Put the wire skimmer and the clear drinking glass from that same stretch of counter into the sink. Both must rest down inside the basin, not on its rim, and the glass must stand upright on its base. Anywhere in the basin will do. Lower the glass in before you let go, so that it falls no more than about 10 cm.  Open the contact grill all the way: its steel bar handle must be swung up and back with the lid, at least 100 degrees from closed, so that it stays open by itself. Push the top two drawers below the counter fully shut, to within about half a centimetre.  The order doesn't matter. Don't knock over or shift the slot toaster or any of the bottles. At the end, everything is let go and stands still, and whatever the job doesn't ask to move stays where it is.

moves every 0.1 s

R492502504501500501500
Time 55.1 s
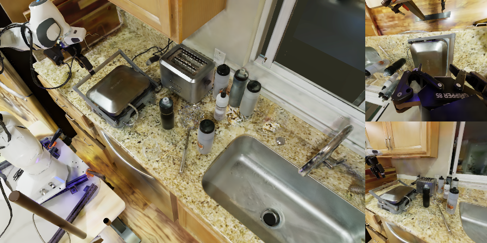C558 R391732463524597494433521572084e338624362

R485504508502500501500
R469507516505499503491
R456510523507499504491
R443513529509499505486
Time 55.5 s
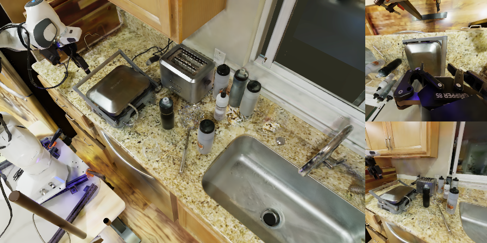C558 R383734467522598498431517571074e338624363

R436515532510500506493
R433517534510500507487
R432517535510500507492
R433517536511500508486
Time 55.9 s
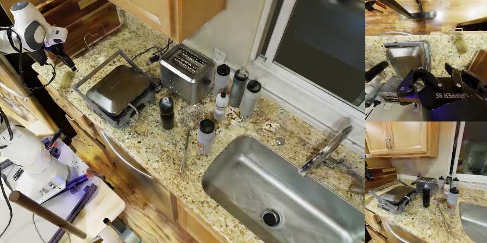C558 R363738477516598508429506570059e338624365

R433517537511500508492
R432517537510500508487
R432517537510500508493
R433516538510500508487
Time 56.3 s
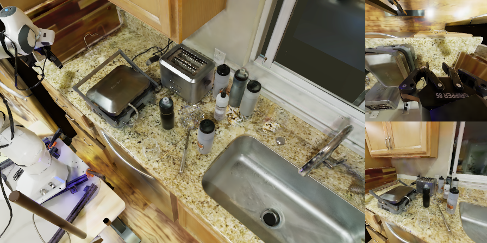C558 R343743487510598519428494569044e341624371

R435516538510500507493
R441518536509500506489
R444520533508500505495
R448524530508500503490
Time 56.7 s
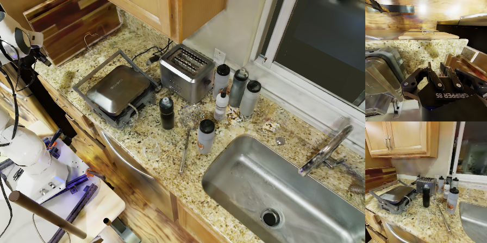C558 R326748495507595529427485567032e345625381

R450527527508501501494
R449534524508501499488
R447541522509502497493
R449550519509502492488
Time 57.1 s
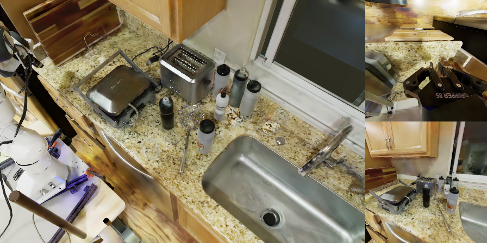C558 R314756500510592537426482564020e351629393

R453558516509503487494
R458564513510505483489
R461566512511505481494
R466569511510505481491
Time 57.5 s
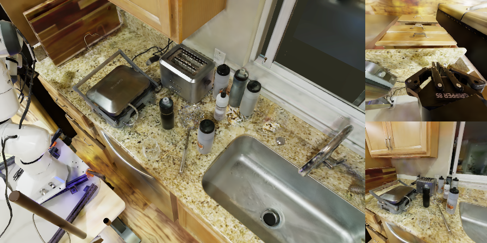C558 R300777500527585545424490565008e344641413

R470571511510504482500
R476573512509504485494
R481574513508504486500
R486575514506503489500
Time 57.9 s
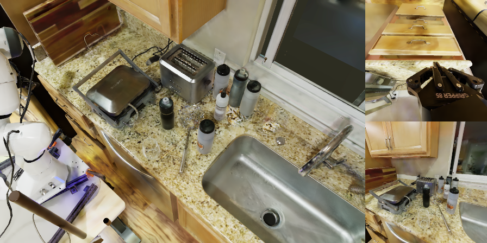C558 R293795499540577550425497566001e333656425

R489575515506503491500
R494572516505502494500
R497569516504502495500
R499559515503501497498
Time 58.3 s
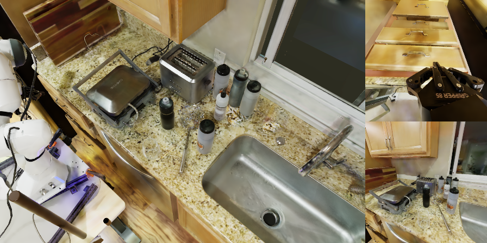C558 R291819500546573551425501567001e324676434

R500551514503501498498
R499537513503501499498
R498528512503501499498
R497515510503501499498
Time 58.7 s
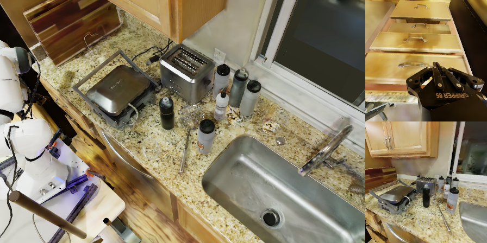C558 R292831501547572551426501567001e322686436

R497507509503500499498
R498501508503500499498
R499499507503500499498
R499498506
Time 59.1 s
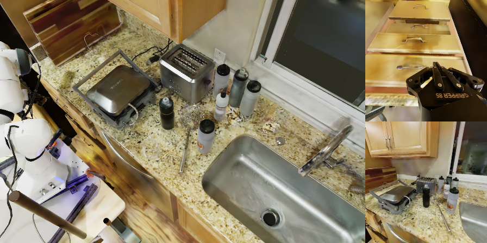C558 R291833503547572551426501567001e322689437

R500498505
R500499503
hold
hold
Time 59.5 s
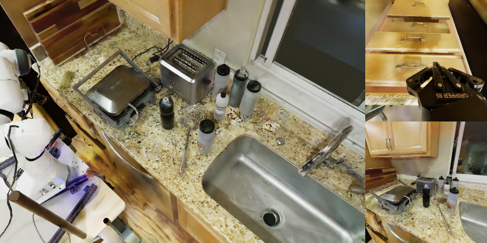C558 R291832503548571552426500567001e321689436

hold
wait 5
R501508501
R503516503
R509522510
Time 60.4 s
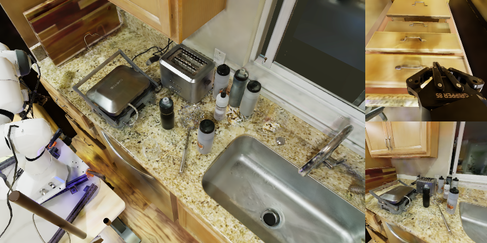C558 R292834504548570553426500567001e321691437

R514526517
R518521523
R519515527
R516510525498499503498
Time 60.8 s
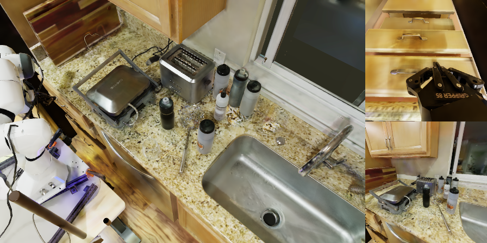C558 R297839509550569553427500568001e322696438

R516505524498499502498
R517503524498499501498
R516503522497498501498
R515503521497498501498
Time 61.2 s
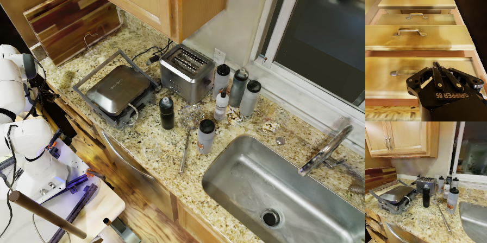C558 R301839513550569553428499569001e324697439

R513503519497497501498
R512503518497497501498
R512503517497497501498
R510502515498498501498
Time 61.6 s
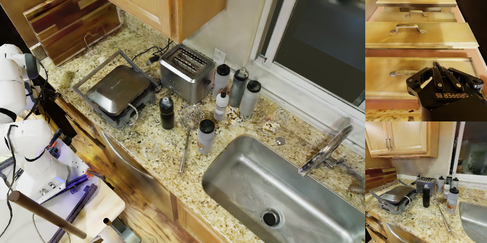C558 R303839516549570553427499568001e325697439

R510501515
R505502508
R499503502
R488505489
R477507477
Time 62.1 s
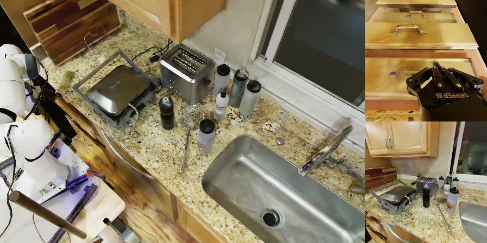C558 R302840515548570553427499568001e325698439

R470513469e489509497
R468517465e487513496
R477528471
R486537479
